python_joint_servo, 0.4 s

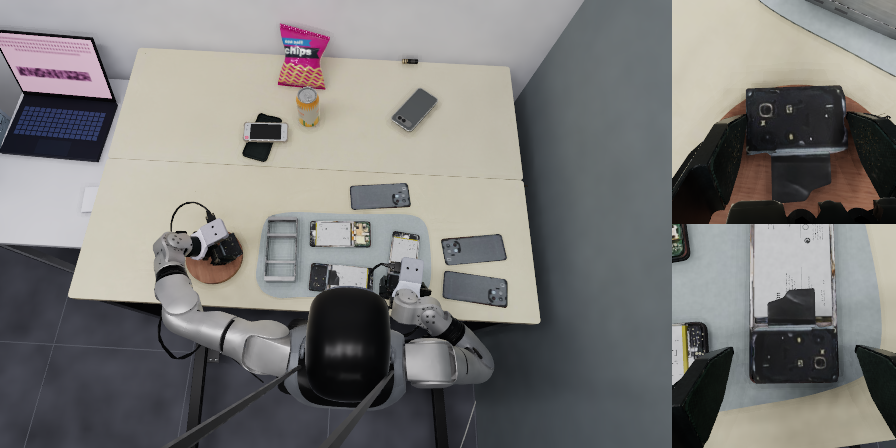R joints -6 -43 25 -49 100 36 -90, 193 -135 42, 57 -5 -82, -9 -100 0, 81. L joints -39 78 -58 46 -48 -16 -69, 253 313 31, 29 -51 -81, -86 -51 2, 66. Camera -22 26 1009, 34 1 -94, 7 -100 1
right.servo_j([-0.108, -0.758, 0.429, -0.856, 1.744, 0.634, -1.574])
right.gripper.move(0.081)
left.servo_j([-0.677, 1.365, -1.010, 0.802, -0.834, -0.287, -1.199])
left.gripper.move(0.066)

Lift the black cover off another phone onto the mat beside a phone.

right.gripper.move(0.082)
left.servo_j([-0.674, 1.369, -1.010, 0.804, -0.834, -0.292, -1.199])
left.gripper.move(0.053)
